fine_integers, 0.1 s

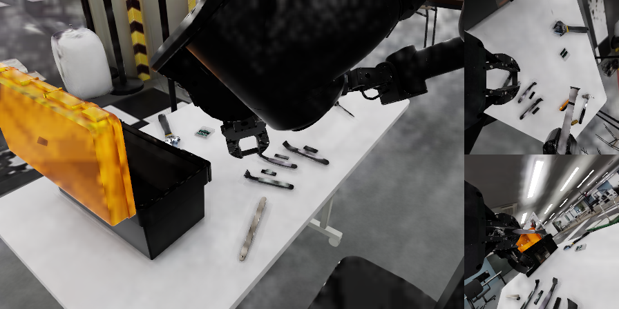R 353 -23 206, 63 77 3, -43 39 -82, 15. L 356 101 85, 18 -47 -87, -69 -68 23, 38. Camera -36 663 544, 51 -65 -57, -79 -62 0
35302,-2299,20636,-12245,9277,-577,1469,35624,10061,8543,25284,-9720,4857,3847

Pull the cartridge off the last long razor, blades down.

35299,-2319,20622,-12254,9274,-575,0,32642,11334,7055,24518,-14592,3888,0
